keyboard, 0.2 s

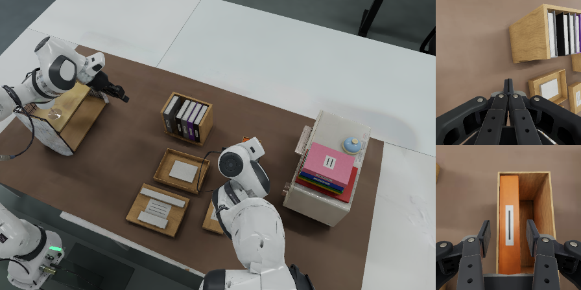R 91 1057 577, 16 81 56, 96 1 -29, 44. L -366 987 781, 54 84 2, 75 -48 -45, 1. Camera 1189, 0 87 50, 100 0 0

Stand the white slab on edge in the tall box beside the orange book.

R> a5 r22 w7 k1 q5 l2 z2
